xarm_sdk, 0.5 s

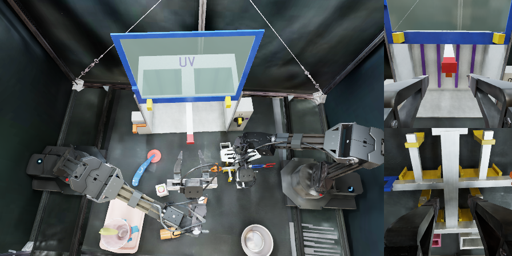R 70 -180 47, -9 -1 -100, -15 99 0, 33. L 21 9 282, 100 10 1, 10 -100 1, 49. Camera -192 -4 1000, 39 2 -92, 6 -100 1
right.set_servo_cartesian([69.6, -179.8, 47.2, 179.7, -5.5, -171.4])
right.set_gripper_position(449)
left.set_servo_cartesian([21.0, 8.7, 281.6, 36.0, -89.2, 149.5])
left.set_gripper_position(671)

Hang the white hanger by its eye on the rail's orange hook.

right.set_servo_cartesian([64.3, -184.0, 39.8, 180.5, -6.9, -172.0])
right.set_gripper_position(445)
left.set_servo_cartesian([21.0, 8.7, 281.6, 41.8, -89.1, 143.7])
left.set_gripper_position(677)
